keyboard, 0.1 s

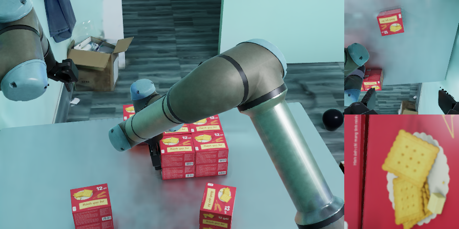R -51 1104 1124, 12 99 1, 11 0 -99, 61. L -285 615 869, -2 89 45, -100 0 -5, 87. Camera 1137, 0 62 78, 100 0 0

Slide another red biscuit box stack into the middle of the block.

R> a2 r2
